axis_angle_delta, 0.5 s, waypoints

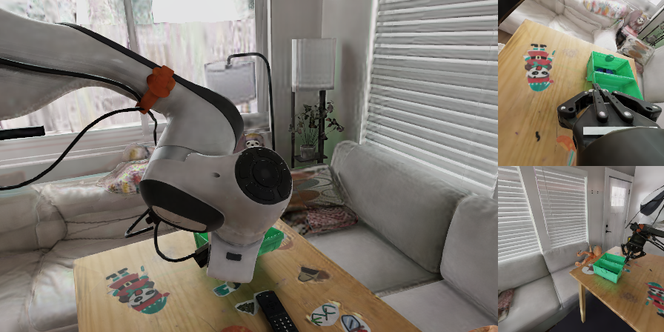R 547 38 73, 12 67 -73, 96 12 27, 3. Camera 322 -491 467, 46 81 -36, 87 -50 -3

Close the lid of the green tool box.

position: -0.6 0.7 1.7; rotation: -1.00 -0.06 0.02 26.4; gripper: 0.0
